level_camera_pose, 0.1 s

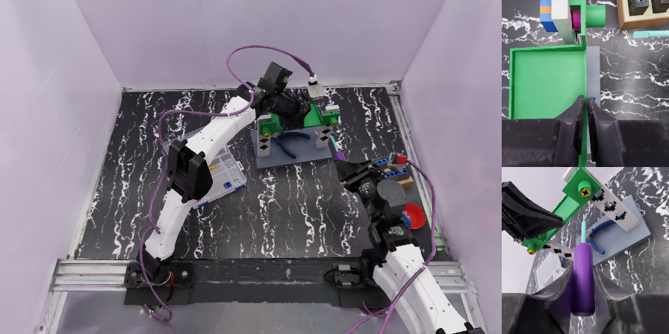R 243 748 454, -17 10 98, 68 73 5, 22. L 140 747 598, 78 61 15, 16 3 -99, 3. Camera 939, -2 86 51, 100 2 0
R561687363483510598568573505022 L535687399578561515516503401003

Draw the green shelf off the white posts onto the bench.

R562685364481507598555584504000 L535686400578560515516503401000
